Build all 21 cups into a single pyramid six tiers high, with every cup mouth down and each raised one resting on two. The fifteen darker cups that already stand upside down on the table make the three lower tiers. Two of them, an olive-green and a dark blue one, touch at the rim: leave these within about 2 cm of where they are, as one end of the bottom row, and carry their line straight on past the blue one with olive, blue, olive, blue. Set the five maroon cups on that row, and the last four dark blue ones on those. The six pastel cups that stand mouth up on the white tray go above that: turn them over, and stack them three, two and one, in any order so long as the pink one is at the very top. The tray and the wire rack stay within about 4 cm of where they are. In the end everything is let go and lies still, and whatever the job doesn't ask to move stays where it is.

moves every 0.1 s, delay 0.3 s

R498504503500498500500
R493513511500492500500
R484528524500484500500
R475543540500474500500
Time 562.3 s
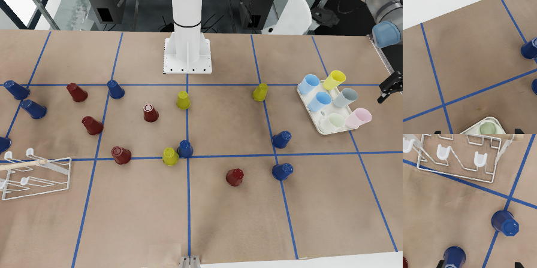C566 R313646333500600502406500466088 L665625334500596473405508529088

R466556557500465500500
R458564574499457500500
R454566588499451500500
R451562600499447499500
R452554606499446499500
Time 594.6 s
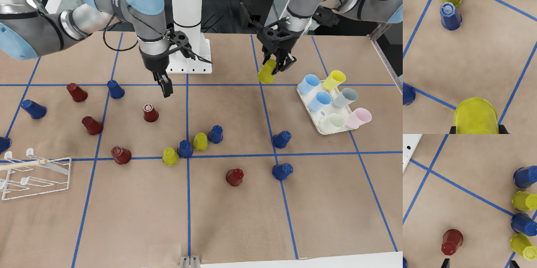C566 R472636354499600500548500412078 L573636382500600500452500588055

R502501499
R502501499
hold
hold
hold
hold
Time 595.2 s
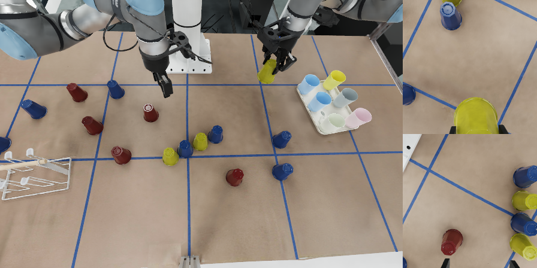C566 R473636354499600500548500412078 L573636382500600500452500588055

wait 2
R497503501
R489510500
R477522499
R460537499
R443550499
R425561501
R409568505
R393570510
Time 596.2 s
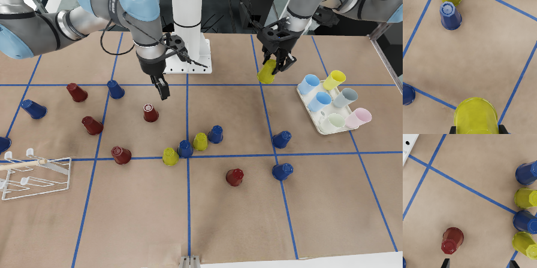C566 R468640354500600500548500412078 L573636382500600500452500588055

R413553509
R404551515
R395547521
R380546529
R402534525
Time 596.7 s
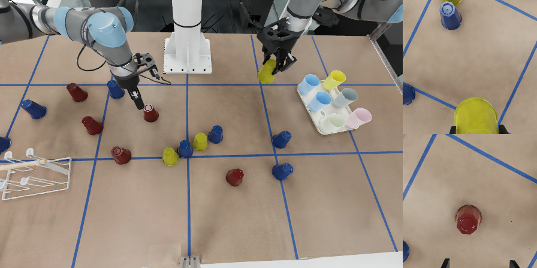C566 R443660356500600500548500412078 L573636382500600500452500588055

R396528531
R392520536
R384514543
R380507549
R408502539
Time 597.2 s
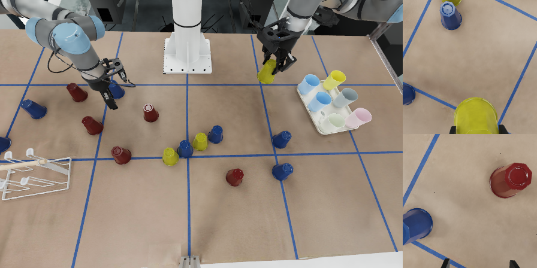C566 R412672364500600500548500412078 L573636382500600500452500588055

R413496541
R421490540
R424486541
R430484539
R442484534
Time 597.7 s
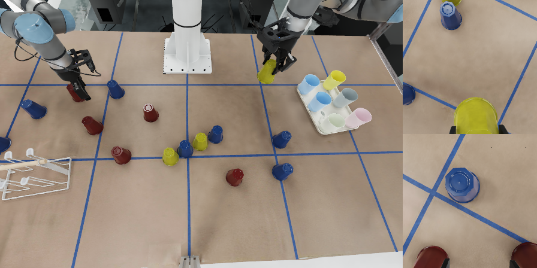C566 R381675376500600500548500412078 L573636382500600500452500588055

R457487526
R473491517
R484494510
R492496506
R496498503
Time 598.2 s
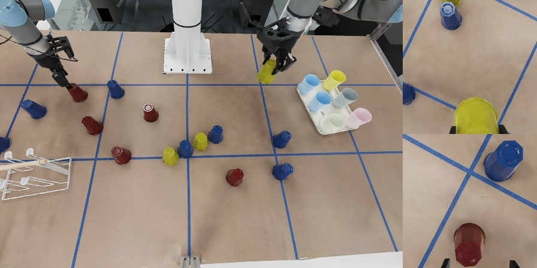C566 R362671387500600500548500412078 L573636382500600500452500588055

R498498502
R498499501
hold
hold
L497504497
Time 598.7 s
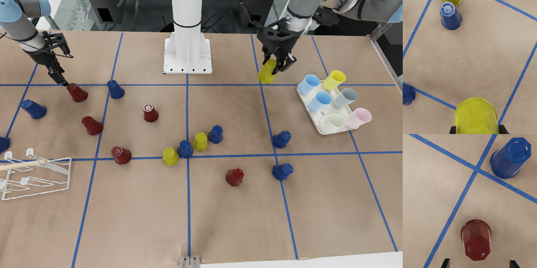C566 R360670389500600500548500412078 L573636382500600500452500588055

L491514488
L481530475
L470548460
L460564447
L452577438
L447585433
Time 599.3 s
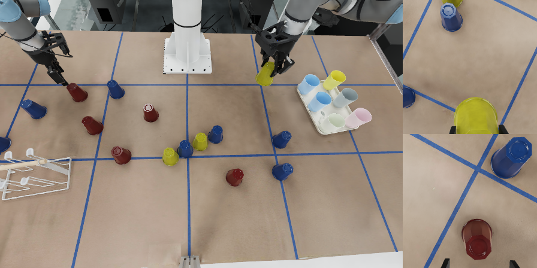C566 R359670389500600500548500412078 L571639380500600500452500588055

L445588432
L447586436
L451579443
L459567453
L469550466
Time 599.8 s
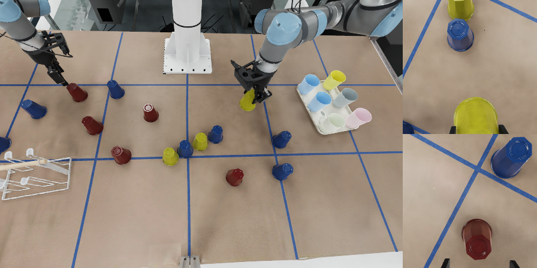C566 R359670389500600500548500412078 L557661362500600500452500588055

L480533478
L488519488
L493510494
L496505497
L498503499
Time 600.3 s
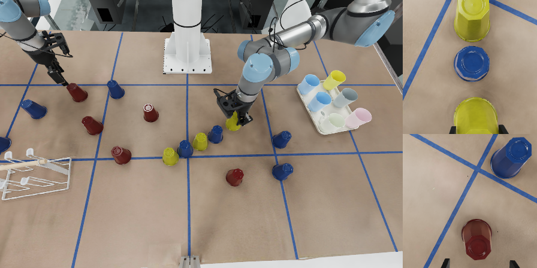C566 R359670389500600500548500412078 L546679349500600500452500588055

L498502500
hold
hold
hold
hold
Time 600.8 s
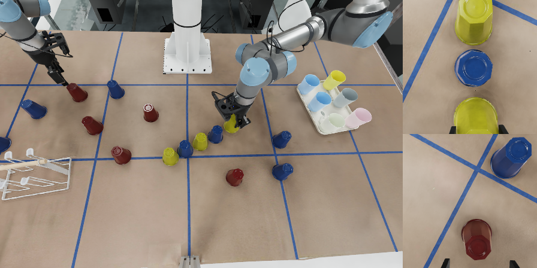C566 R359670389500600500548500412078 L544681348500600500452500588055

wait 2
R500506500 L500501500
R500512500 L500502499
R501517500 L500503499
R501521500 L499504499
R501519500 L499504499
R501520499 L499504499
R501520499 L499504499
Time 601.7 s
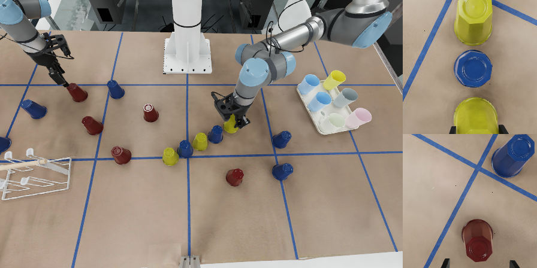C566 R359672389499600500548500412078 L544682348500600500452500588055

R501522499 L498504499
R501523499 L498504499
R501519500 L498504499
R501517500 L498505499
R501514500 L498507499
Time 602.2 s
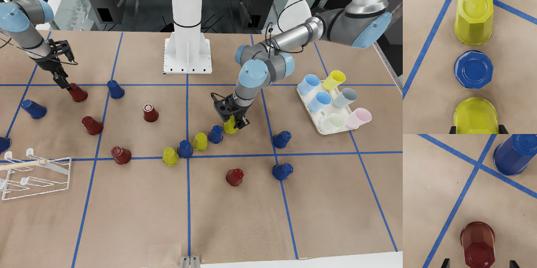C566 R359678389499600500548500412078 L544683348500600500452500588055

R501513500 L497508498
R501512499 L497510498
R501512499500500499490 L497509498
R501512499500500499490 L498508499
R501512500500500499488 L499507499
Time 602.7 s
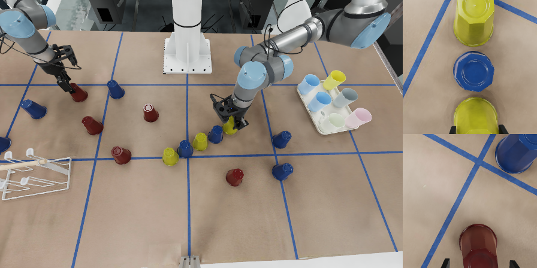C566 R359684389499600500548500412078 L543685347500600500452500588055

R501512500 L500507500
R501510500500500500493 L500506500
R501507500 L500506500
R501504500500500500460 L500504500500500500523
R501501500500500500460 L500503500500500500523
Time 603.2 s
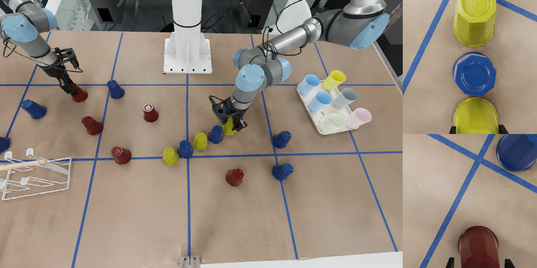C566 R359687389500600500548500412067 L543687347500600500452500588055

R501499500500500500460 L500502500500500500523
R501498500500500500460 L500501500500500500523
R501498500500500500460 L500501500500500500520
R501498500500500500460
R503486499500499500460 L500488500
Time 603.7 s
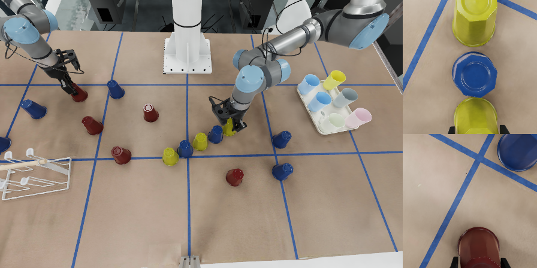C566 R359689389500600500548500412055 L543688347500600500452500588074

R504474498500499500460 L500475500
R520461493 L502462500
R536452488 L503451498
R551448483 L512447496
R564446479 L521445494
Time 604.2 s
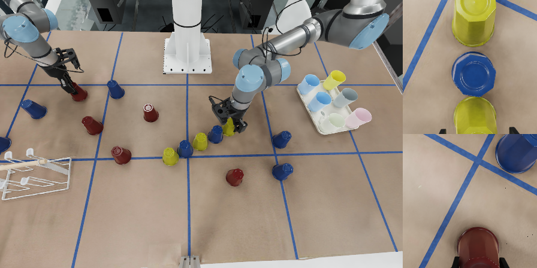C566 R360686389500600500548500412055 L543686347500600500452500588078

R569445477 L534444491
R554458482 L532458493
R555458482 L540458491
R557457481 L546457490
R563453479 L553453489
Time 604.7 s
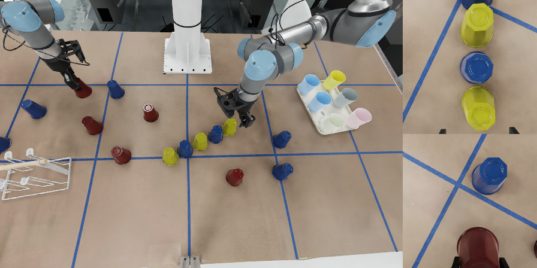C566 R375671384500600500548500412055 L547671346500600500452500588078

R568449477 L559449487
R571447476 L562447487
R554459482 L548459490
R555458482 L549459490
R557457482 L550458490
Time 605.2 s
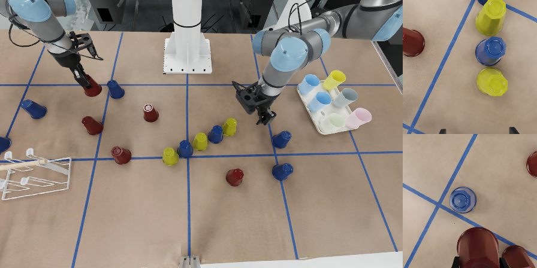C566 R395657376499600500548500412055 L562657342500600500452500588078

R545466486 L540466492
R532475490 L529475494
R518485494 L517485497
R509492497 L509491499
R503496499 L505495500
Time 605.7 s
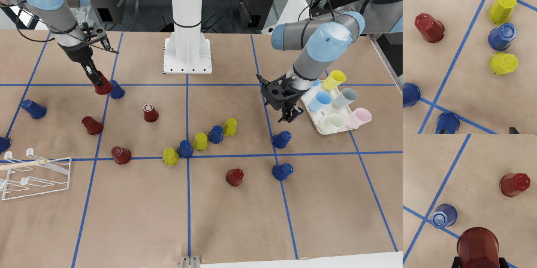C566 R410646371500600500548500412055 L575646339500600500452500588078

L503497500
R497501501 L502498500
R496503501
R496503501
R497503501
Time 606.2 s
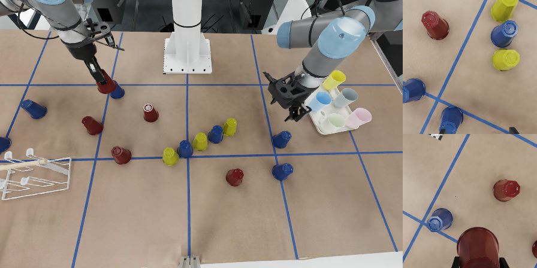C566 R414642370500600500548500412055 L578643338500600500452500588078

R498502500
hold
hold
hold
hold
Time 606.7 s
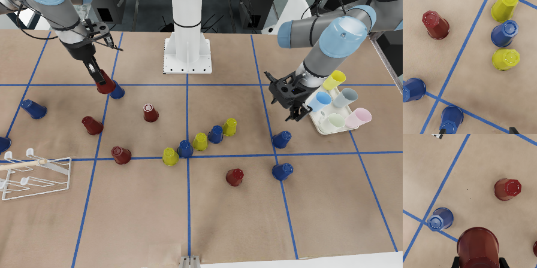C566 R413643370500600500548500412055 L578643338500600500452500588078

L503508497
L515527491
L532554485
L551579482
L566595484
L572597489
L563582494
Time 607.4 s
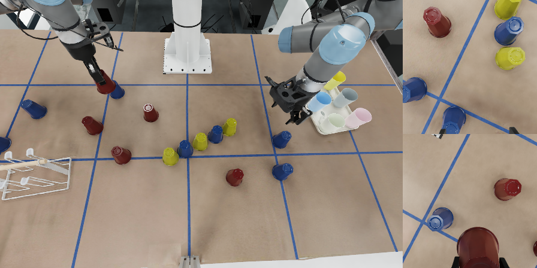C566 R413643370500600500548500412055 L581649336500600500452500588078

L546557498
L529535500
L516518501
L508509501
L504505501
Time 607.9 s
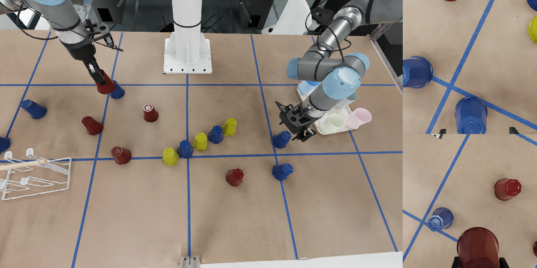C566 R413643370500600500548500412055 L600675332500600500452500588078

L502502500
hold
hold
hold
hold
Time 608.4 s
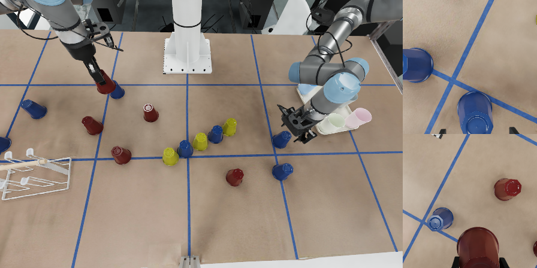C566 R413643370500600500548500412055 L602677332500600500452500588078

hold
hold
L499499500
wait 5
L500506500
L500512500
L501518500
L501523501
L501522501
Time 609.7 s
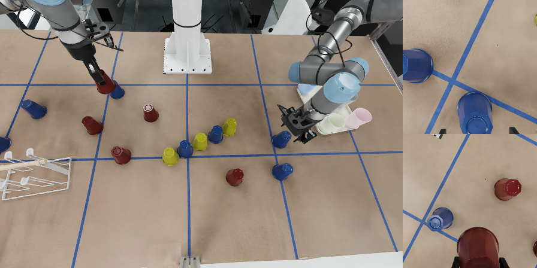C566 R413643370500600500548500412055 L602677332500600500452500588078

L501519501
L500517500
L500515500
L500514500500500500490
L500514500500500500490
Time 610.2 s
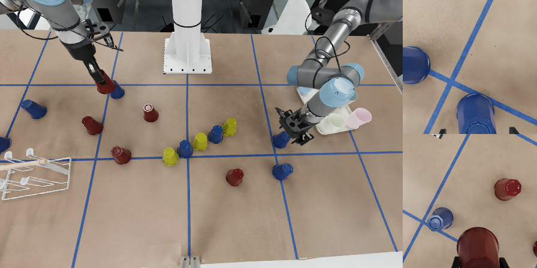C566 R413643370500600500548500412055 L602682332500600500452500588078

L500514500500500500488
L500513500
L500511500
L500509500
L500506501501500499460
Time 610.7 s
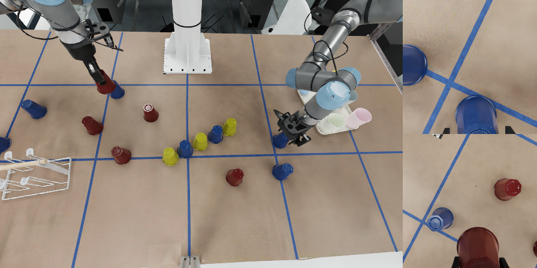C566 R413643370500600500548500412055 L602686332500600500452500588069

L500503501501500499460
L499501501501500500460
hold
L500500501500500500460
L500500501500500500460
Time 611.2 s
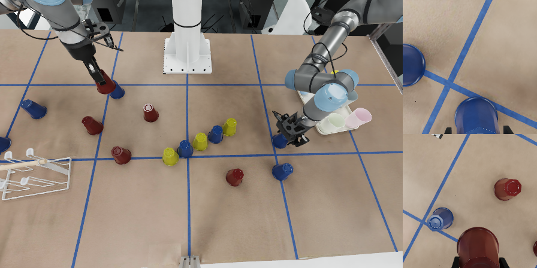C566 R413643370500600500548500412055 L602688332500600500452500588060

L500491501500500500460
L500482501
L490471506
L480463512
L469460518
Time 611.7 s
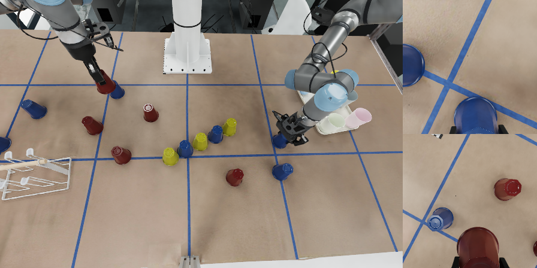C566 R413643370500600500548500412055 L602688332500600500452500588055

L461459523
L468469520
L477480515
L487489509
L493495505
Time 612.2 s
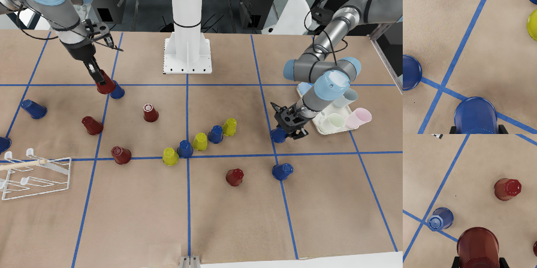C566 R413643370500600500548500412055 L596677336500600500452500588055

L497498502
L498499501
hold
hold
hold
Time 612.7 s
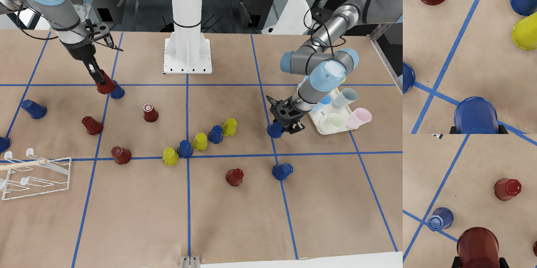C566 R413643370500600500548500412055 L591673339500600500452500588055

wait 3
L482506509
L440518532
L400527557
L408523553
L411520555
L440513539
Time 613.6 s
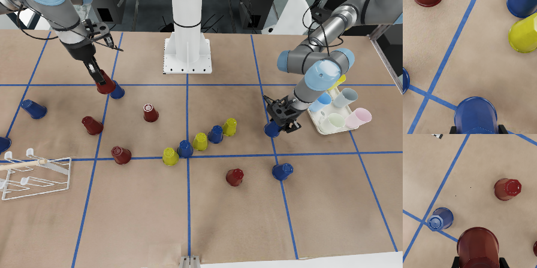C566 R413643370500600500548500412055 L586675342500600500452500588055

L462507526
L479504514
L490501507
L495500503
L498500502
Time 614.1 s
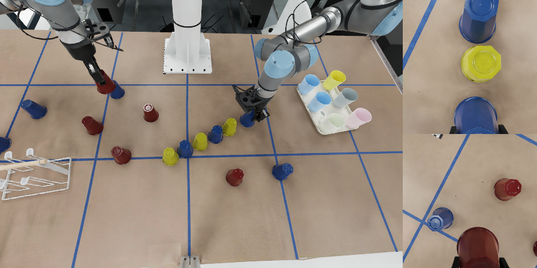C566 R413643370500600500548500412055 L563681356500600500452500588055

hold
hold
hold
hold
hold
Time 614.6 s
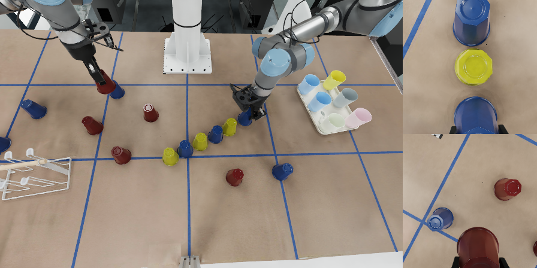C566 R413643370500600500548500412055 L561681358500600500452500588055

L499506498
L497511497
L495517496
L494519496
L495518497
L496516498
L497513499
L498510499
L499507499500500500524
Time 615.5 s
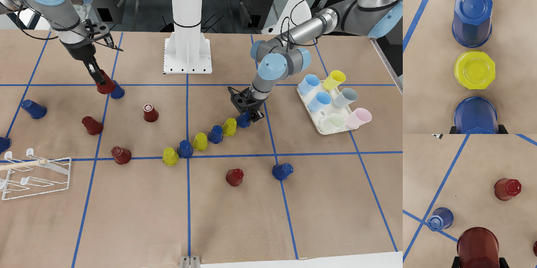C566 R413643370500600500548500412055 L560685357500600500452500588055

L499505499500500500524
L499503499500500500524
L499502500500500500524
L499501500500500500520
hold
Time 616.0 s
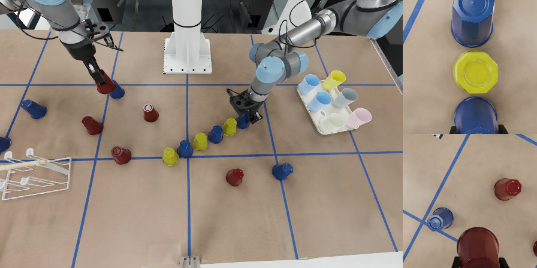C566 R413643370500600500548500412055 L560688357500600500452500588056

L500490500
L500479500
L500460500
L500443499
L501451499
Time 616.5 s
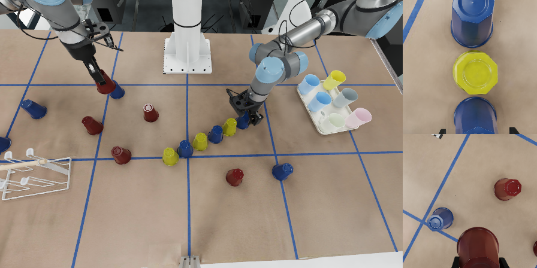C566 R413643370500600500548500412055 L560687357500600500452500588078

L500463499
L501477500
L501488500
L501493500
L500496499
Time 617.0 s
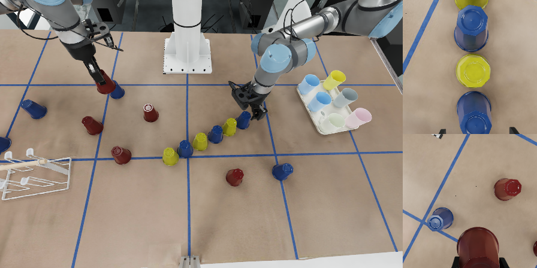C566 R413643370500600500548500412055 L560675357500600500452500588078

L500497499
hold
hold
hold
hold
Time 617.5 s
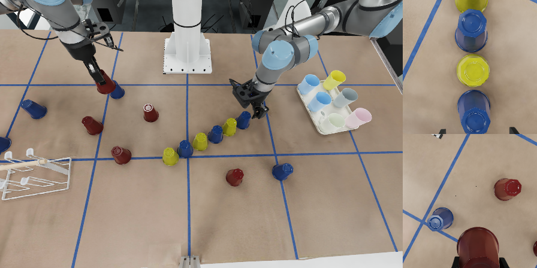C566 R413643370500600500548500412055 L560673356500600500452500588078

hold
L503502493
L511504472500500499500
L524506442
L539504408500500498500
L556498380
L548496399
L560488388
